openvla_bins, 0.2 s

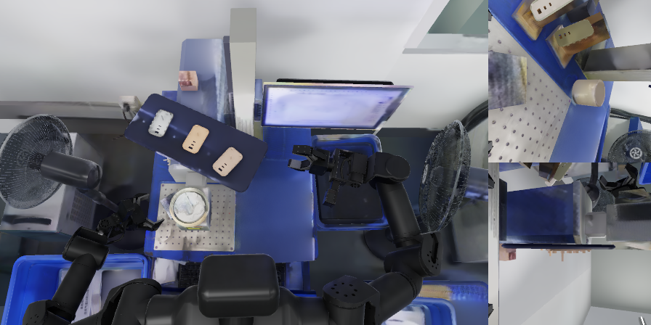R 131 -21 1034, -97 -21 9, -1 -35 -94, 103. L -316 165 1268, 72 -29 63, 56 77 -30, 106. Camera 1340, -1 -35 -94

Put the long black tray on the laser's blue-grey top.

129 128 128 129 128 127 254 128 128 128 128 128 128 255
